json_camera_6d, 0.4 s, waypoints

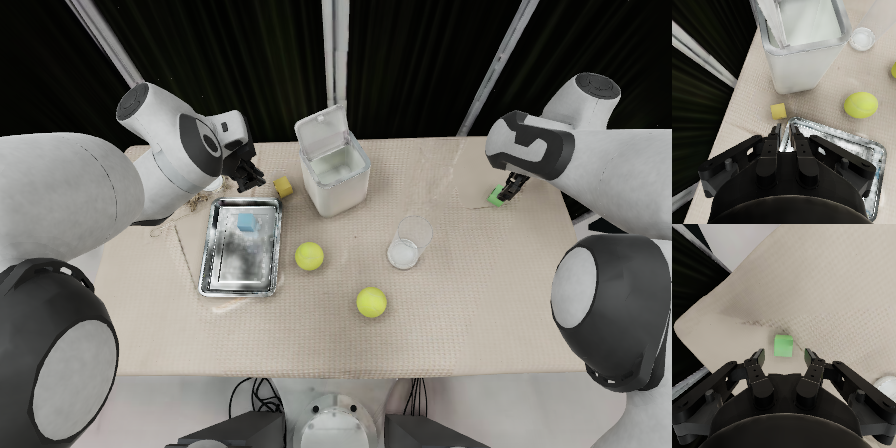R 419 -93 876, 1 39 92, -56 76 -32, 64. L -182 -108 834, 37 23 90, 30 89 -35, 14. Camera 853, -1 -39 -92
{"right": {"position": [0.419, -0.093, 0.876], "rotation": [0.827, 0.514, -0.226, -0.561, 0.765, -0.317], "gripper": 0.064}, "left": {"position": [-0.182, -0.108, 0.834], "rotation": [0.878, -0.401, -0.262, 0.301, 0.887, -0.351], "gripper": 0.014}}

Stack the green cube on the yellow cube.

{"right": {"position": [0.418, -0.093, 0.876], "rotation": [0.828, 0.513, -0.226, -0.560, 0.765, -0.318], "gripper": 0.064}, "left": {"position": [-0.155, -0.108, 0.897], "rotation": [0.839, -0.516, -0.170, 0.433, 0.825, -0.363], "gripper": 0.064}}
